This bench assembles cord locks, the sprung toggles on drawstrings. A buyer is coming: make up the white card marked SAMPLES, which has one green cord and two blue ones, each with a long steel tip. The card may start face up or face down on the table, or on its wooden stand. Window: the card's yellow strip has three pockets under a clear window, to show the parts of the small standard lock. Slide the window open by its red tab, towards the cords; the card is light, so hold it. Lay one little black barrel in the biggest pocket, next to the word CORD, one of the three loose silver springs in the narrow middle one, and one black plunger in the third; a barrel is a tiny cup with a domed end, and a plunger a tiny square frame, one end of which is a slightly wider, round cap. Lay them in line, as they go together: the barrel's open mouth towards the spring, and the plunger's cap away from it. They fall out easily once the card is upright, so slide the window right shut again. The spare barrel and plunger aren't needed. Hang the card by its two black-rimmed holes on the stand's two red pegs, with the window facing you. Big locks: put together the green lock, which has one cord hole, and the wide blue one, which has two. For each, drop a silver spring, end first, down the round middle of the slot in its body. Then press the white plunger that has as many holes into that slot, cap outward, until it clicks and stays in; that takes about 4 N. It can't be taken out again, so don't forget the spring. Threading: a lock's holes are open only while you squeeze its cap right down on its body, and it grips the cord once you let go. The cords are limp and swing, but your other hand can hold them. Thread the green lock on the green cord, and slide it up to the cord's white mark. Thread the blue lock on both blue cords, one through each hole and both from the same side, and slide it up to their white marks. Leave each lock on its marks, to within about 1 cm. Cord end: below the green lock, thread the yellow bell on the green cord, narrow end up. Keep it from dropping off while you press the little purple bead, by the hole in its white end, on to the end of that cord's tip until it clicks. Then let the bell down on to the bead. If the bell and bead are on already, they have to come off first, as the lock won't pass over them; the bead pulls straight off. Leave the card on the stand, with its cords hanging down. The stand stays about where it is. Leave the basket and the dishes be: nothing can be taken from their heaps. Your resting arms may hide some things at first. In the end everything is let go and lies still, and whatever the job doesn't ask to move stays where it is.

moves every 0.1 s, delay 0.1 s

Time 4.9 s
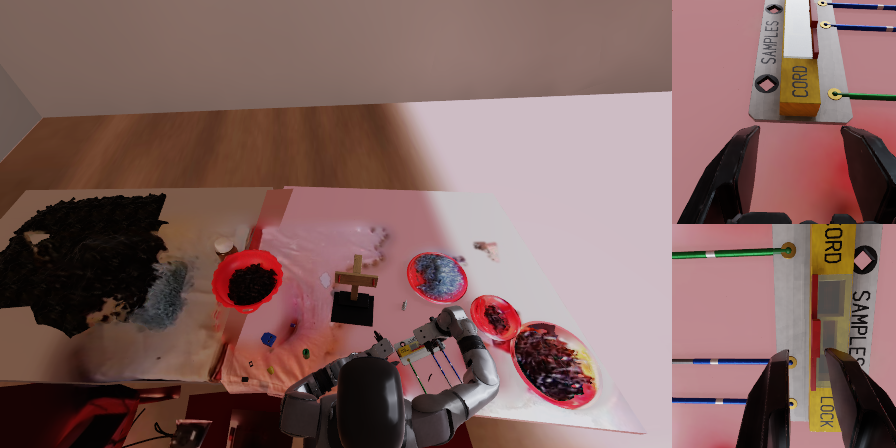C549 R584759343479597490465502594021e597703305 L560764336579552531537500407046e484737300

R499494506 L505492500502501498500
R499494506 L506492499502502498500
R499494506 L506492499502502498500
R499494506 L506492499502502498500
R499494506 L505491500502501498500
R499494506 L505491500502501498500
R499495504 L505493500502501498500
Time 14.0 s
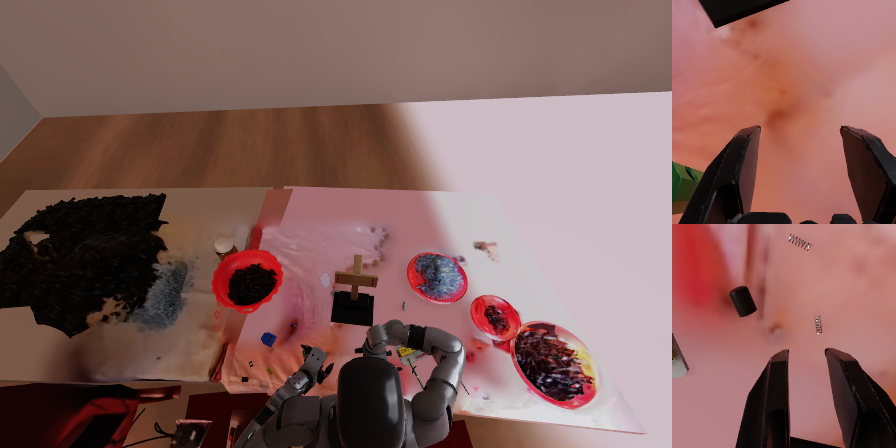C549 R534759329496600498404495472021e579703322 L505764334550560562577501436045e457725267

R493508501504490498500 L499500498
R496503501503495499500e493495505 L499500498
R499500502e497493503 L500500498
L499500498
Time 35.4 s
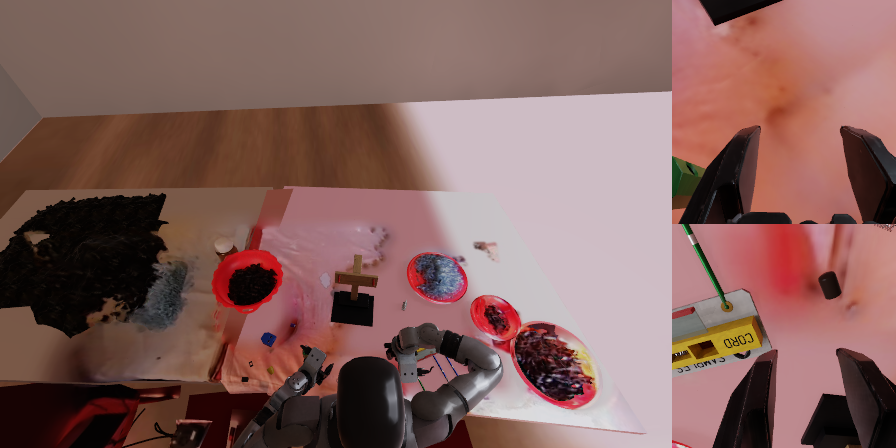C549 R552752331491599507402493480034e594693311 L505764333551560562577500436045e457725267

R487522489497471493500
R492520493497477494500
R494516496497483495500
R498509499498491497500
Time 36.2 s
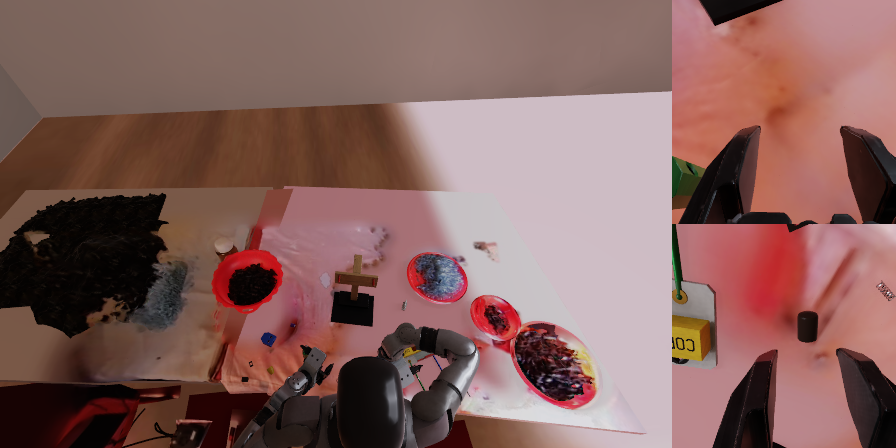C549 R547760328498600502413499451034e587699318 L505764333551560562577500436045e457725267

R499500498
hold
R499507499
R499514499
R499520500
R500522501
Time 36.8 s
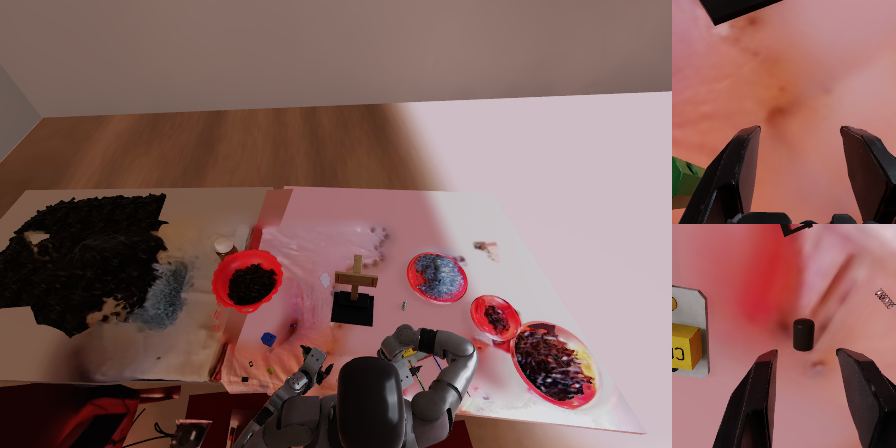C549 R547764327497600500414498450034e586701318 L505764333551560562577500436045e457725267

R500517502
R501512502
R500506502
R500503501
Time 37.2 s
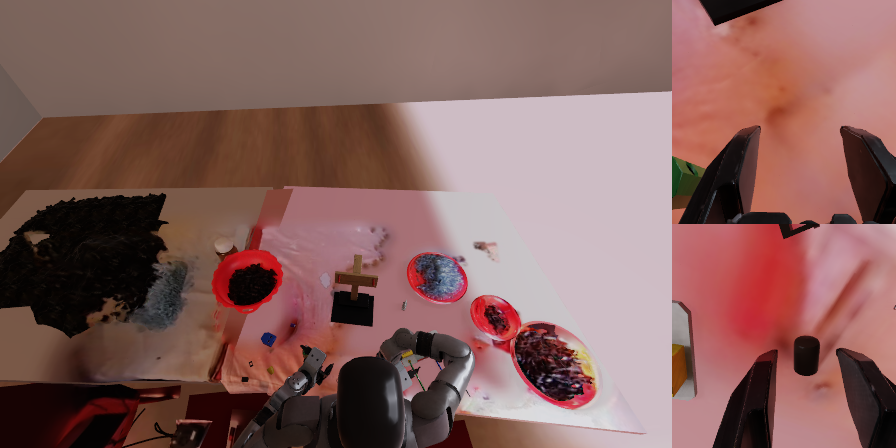C549 R547768327498600501414498449034e585704318 L505764333551560562577500436045e457725267

hold
hold
hold
R499501500499500500472
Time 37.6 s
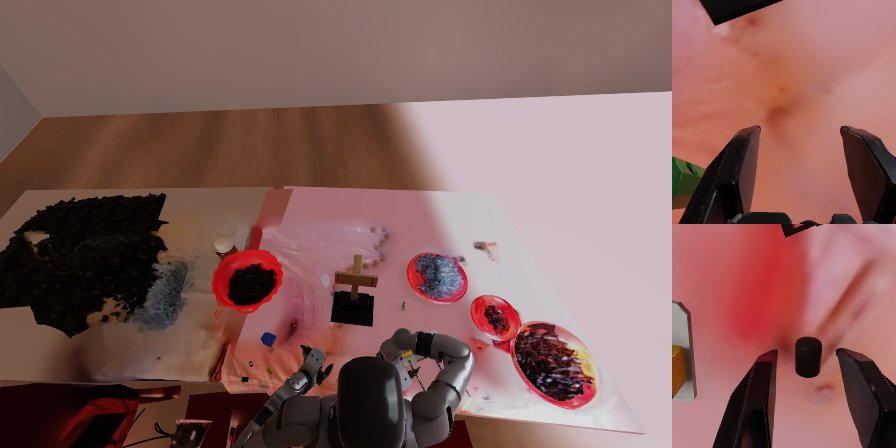C549 R547768327498600501414499449034e585704318 L505764333551560562577500436045e457725267

R500500500499500500472
R500500500500500500485
R500500501500500500494
R500500501500500500494
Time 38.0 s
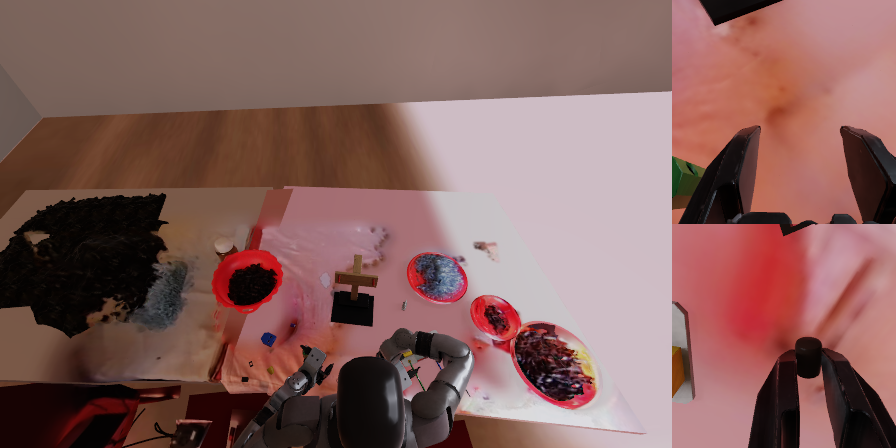C549 R547769327498600501414498450014e585704318 L505764333551560562577500436045e457725267

R500500501500500500494
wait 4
R500493500
R500486500
R499470502500507502490
R497457504499513503490
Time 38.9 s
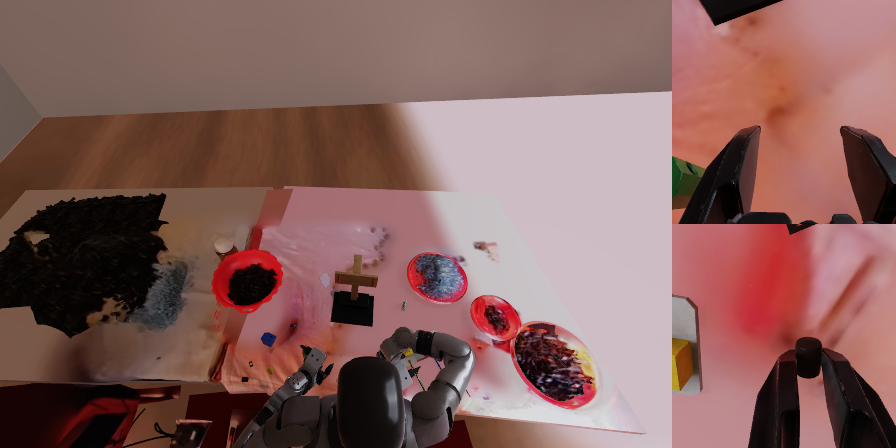C549 R548765328498600501413499451014e586701318 L505764333551560562577500436045e457725267

R497454509499523505490
R495456511498529506490
R500463514499534506490
R502466515499535505490
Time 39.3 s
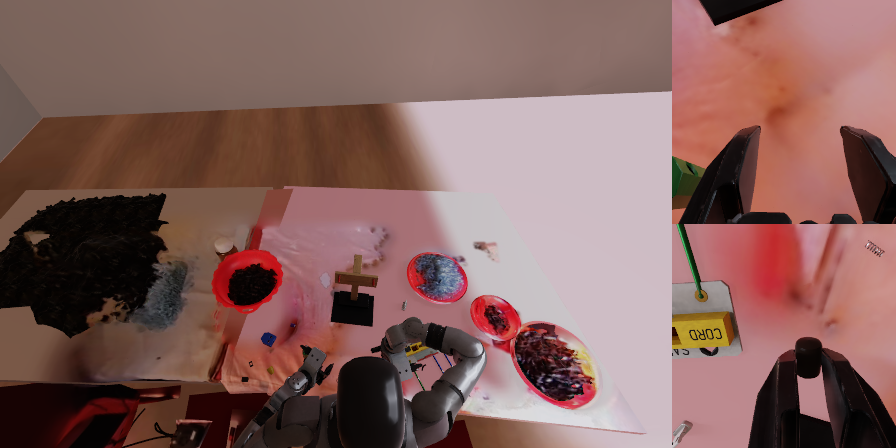C549 R549750333494600503402495481013e590693316 L505764333551560562577500436045e457725267

R507473516499535504490
R509477517499535504490
R513484517499535503490
R516488518499536502490
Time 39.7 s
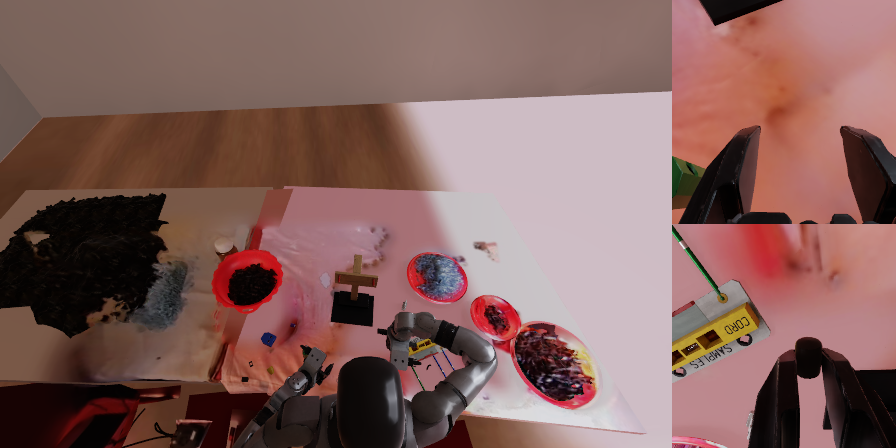C549 R553743338493600504403492522013e594689313 L505764333551560562577500436045e457725267

R519496517499536501490
R522502515499536500490
R525510513498536499490e504497494
R527515511498536499490e504499495
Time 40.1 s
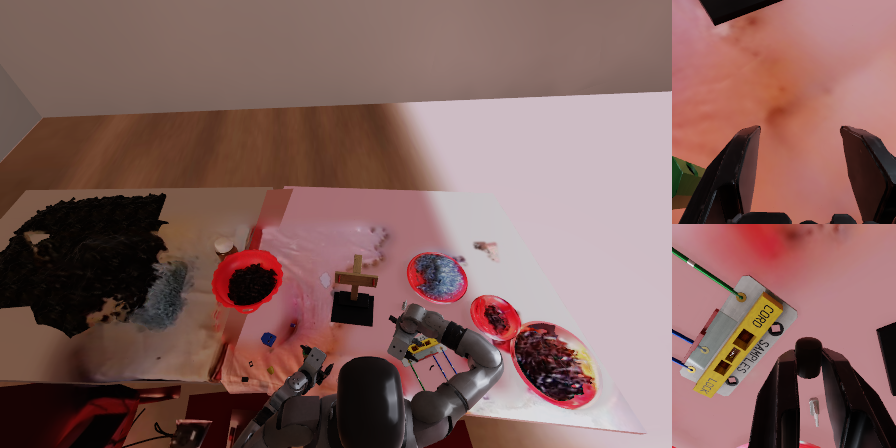C549 R561743343495600505420493560013e596688310 L505764333551560562577500436045e457725267

R531522508497536498490
R532526506497536498490
R530530504497533497490
R527533503498529497490
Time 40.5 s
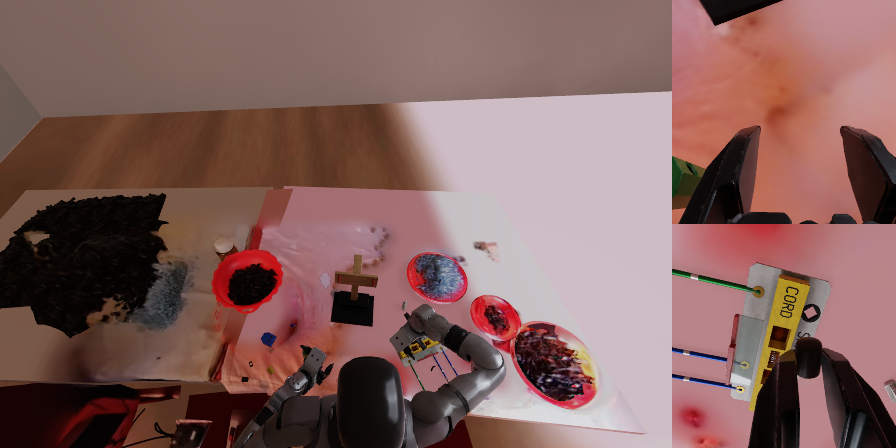C549 R572752344500600501452499587013e596690309 L505764333551560562577500436045e457725267

R516527502499518498490
R509519502500509499490
R503508502
R502503502
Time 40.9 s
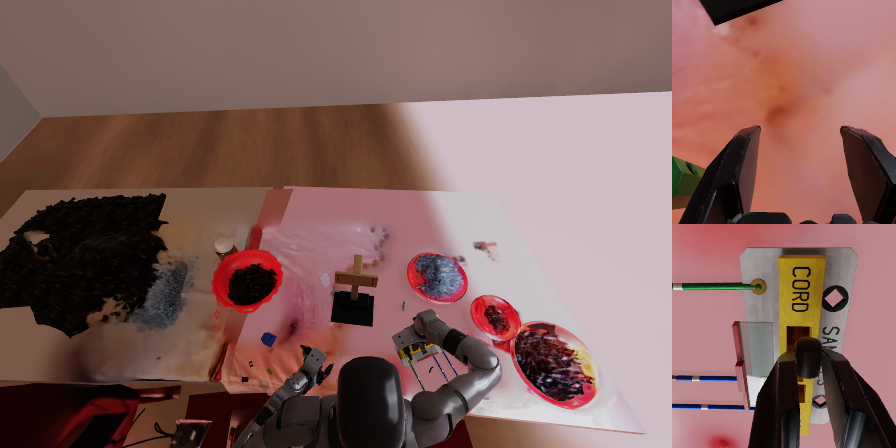C549 R575761344502600500465501594013e596694309 L505764333551560562577500436045e457725267

hold
hold
hold
hold
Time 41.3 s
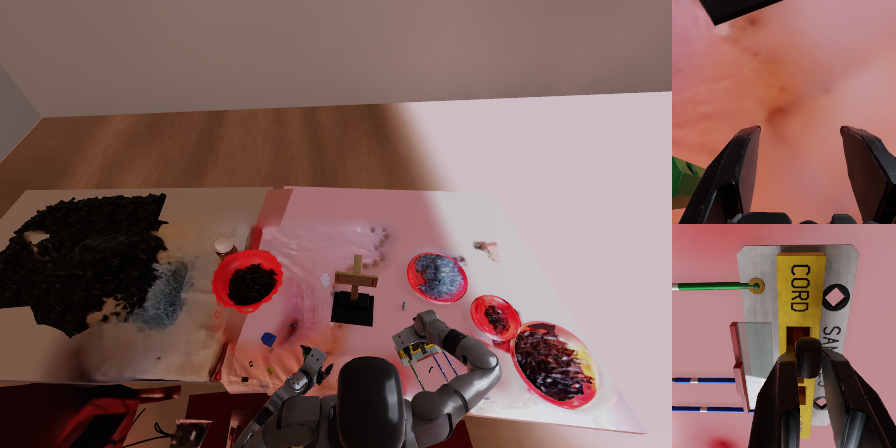C549 R576761344502600500466501594013e596695309 L505764333551560562577500436045e457725267

R501502500
R502504498500501501490
R502506498
R502506498500501502490
R502505499
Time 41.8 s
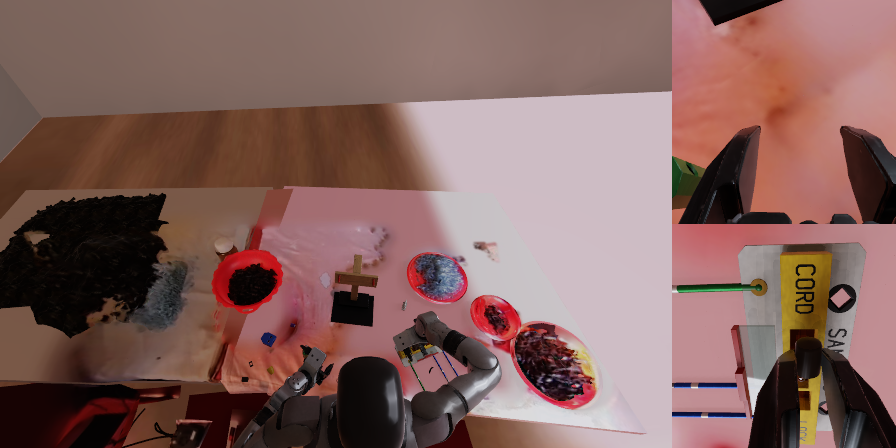C549 R576763343501600500467500594013e596695309 L505764333551560562577500436045e457725267

R501503499
hold
hold
hold
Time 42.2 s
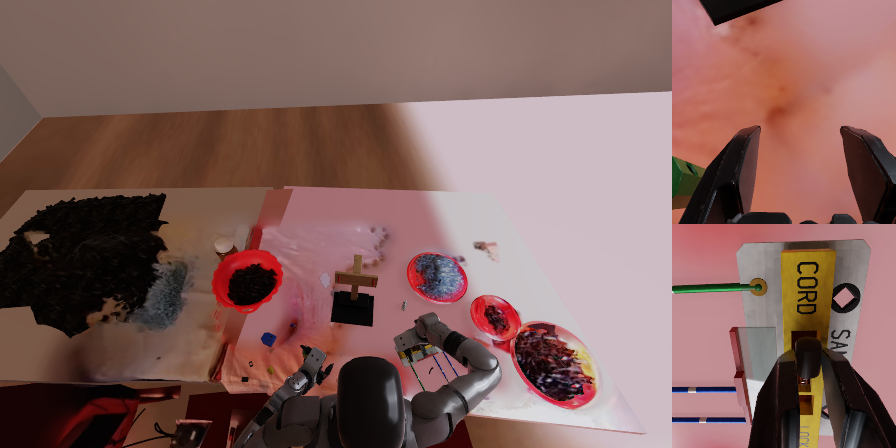C549 R576763343500600500467500594013e596696309 L505764333551560562577500436045e457725267

hold
R500500500500500500523
R500500500500500500523
R500500500500500500517
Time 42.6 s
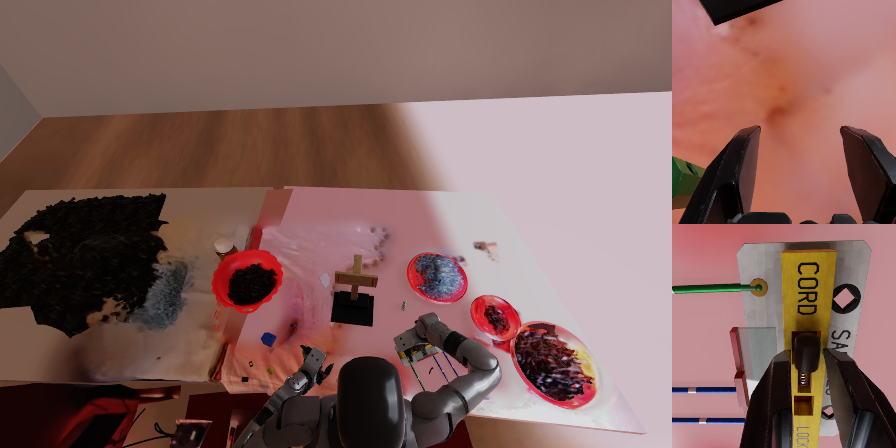C549 R576763343500600500467500594033e596696309 L505764333551560562577500436045e457725267

hold
hold
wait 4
R500492500
R499485501
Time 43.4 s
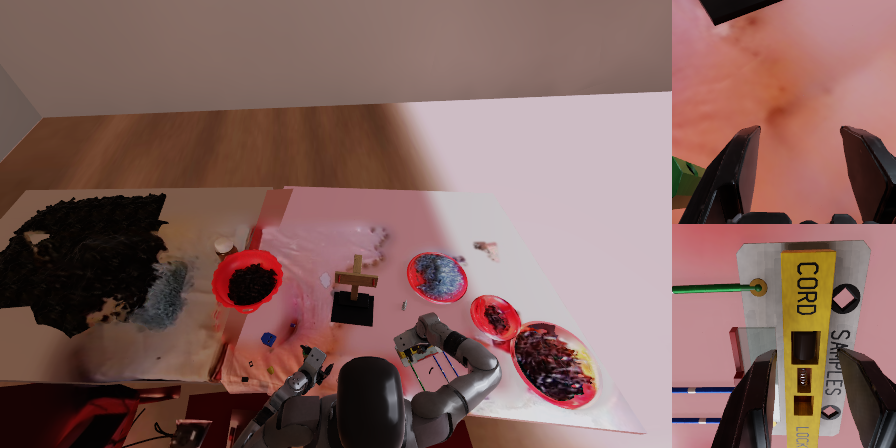C549 R577763343500600500468500595035e597695308 L505764333551560562577500436045e457725267

R491477501501491501500
R482474500502483503500
R476477495502473504500
R473481492503468504500
